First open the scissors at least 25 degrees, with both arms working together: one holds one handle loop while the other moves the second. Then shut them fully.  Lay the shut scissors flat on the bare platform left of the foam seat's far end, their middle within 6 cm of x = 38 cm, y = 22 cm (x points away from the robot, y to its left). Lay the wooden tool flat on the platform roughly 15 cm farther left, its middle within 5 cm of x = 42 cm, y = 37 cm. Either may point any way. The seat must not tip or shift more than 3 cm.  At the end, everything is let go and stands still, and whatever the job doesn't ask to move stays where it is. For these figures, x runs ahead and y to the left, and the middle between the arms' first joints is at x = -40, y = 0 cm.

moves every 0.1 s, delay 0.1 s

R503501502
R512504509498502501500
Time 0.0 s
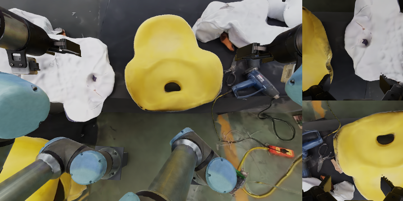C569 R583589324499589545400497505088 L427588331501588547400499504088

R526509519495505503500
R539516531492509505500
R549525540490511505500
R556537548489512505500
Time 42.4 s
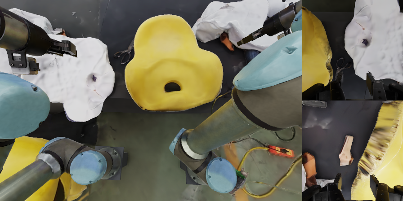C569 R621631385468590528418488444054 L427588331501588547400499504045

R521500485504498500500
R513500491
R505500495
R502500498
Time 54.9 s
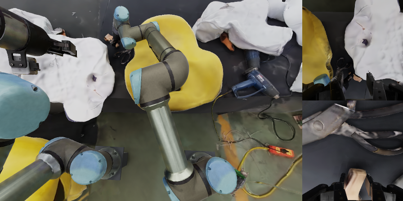C569 R433682437463589526436496423038 L427588331501588547400499504045

R500505500500500500516
R500502500501500500516
R500500500501500500516
R500499500500500499513
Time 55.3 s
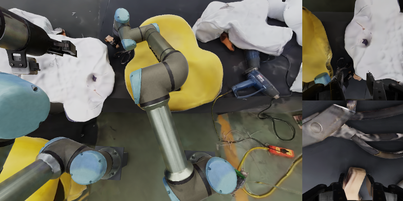C569 R433684437463589526436496423048 L427588331501588547400499504045

R499497500
R499497500
hold
hold
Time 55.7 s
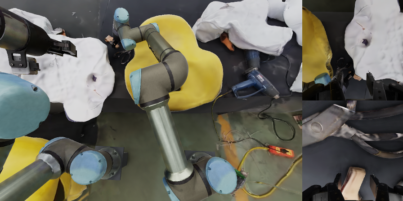C569 R433684437463589526436497423054 L427588331501588547400499504045

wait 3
R500493500
R500487500
R500482501
R500481501
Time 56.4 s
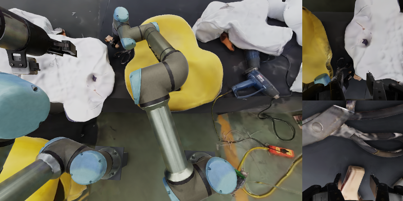C569 R433682437464589526436496423054 L427588331501588547400499504045

R500482501
R500483500
R500489501
R500494500
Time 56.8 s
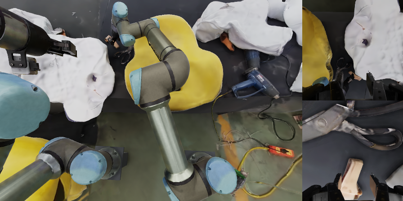C569 R433676437464589526436496423054 L427588331501588547400499504045

R500498501
hold
hold
hold
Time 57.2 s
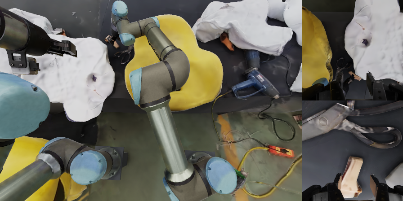C569 R433675437464589526436497423054 L427588331501588547400499504045

R505470495
R515407482
R527352464
R522389472
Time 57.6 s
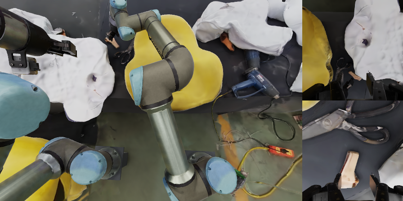C569 R436657433464589526436496423054 L427588331501588547400499504045

R517426476
R507474492
R506479493
hold
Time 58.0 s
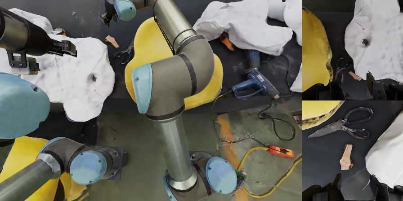C569 R441630425464589526436497423054 L427588331501588547400499504045

hold
hold
hold
hold
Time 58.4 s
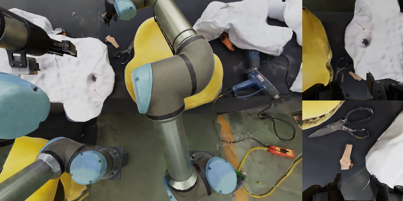C569 R441630425464589526436497423054 L427588331501588547400499504045

hold
hold
hold
hold
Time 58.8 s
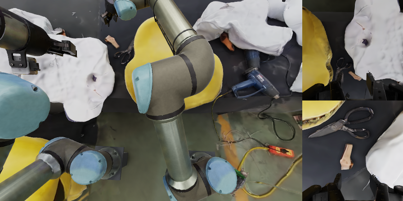C569 R441630425464589526436497423054 L427588331501588547400499504045

hold
hold
hold
hold
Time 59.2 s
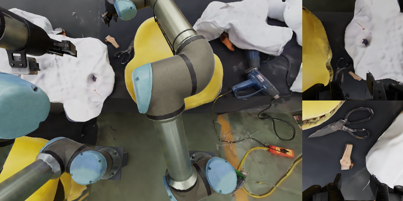C569 R441630425464589526436497423054 L427588331501588547400499504045

done
